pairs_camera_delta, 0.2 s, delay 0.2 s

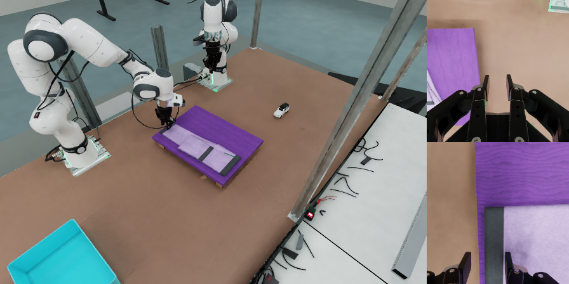R -265 -91 1333, -12 60 79, 75 57 -33, 42. L -3 -405 1344, 0 68 73, 64 -56 53, 30. Camera 1018, 0 -68 -73

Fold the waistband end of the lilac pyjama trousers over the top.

R: position x=-2 y=+7 z=+6 rotation rx=-1.1 ry=+0.4 rz=-1.9 grip=-20 | L: rotation rx=+0.0 ry=+0.0 rz=+0.1 grip=+1
